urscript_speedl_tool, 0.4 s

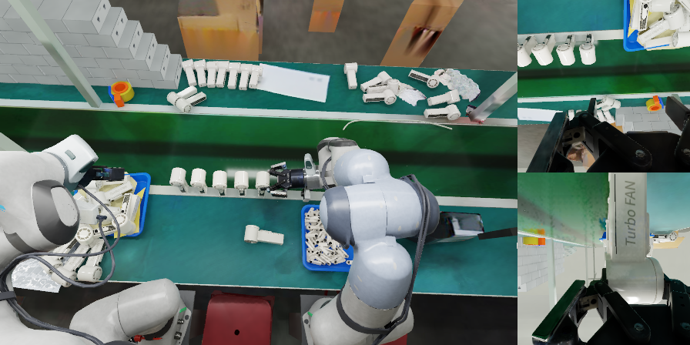R 33 983 458, -96 26 3, -3 -1 -100, 58. L -394 663 334, 1 87 48, -100 -1 5, 85. Camera 1114, 2 89 45, 100 -2 0

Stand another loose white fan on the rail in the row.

speedl(in_tool([-0.001, 0.000, -0.001, 0.00, 0.00, 0.00]), a=5) # right
rq_move(203) # right
speedl(in_tool([-0.028, 0.077, -0.082, 0.00, 0.00, 0.00]), a=5) # left
rq_move(8) # left
